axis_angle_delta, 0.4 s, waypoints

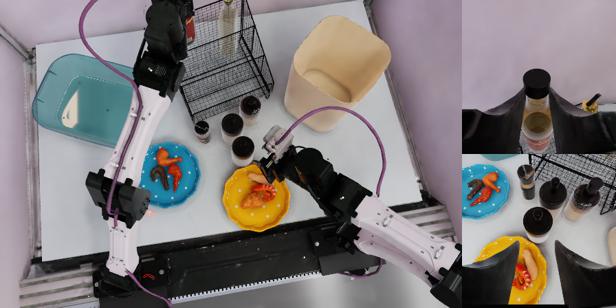R 242 -96 173, 69 59 -43, 65 -76 0, 49. L 601 46 404, 99 -13 7, -13 -99 -3, 30. Camera 25 17 1046, 26 -4 -97, -17 -99 -1

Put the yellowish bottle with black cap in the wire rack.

right position: 0.0 0.0 0.0; gripper: 4.8
left position: -0.4 0.0 -7.5; rotation: -0.49 -0.87 0.00 3.4; gripper: 0.0
